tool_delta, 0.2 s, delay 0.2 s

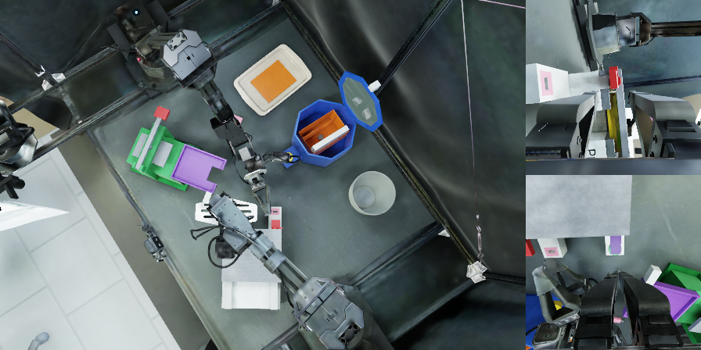R -77 1141 80, -1 100 1, -100 -1 3, 0. L 28 1181 85, 40 3 -92, -10 -99 -8, 32. Camera 1283, 1 99 16, 100 -1 0

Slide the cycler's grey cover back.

R500499513500500500500 L479501483502472494509
